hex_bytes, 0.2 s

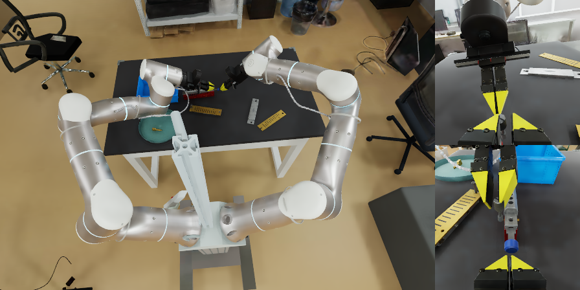R 16 988 919, -70 71 -11, -15 0 99, 0. L -53 946 895, 87 48 13, 7 14 -99, 10. Camera 1036, -2 88 48, 100 2 0

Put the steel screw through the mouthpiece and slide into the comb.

8317F9842800800800FFF7E67D97E3802814805FFF
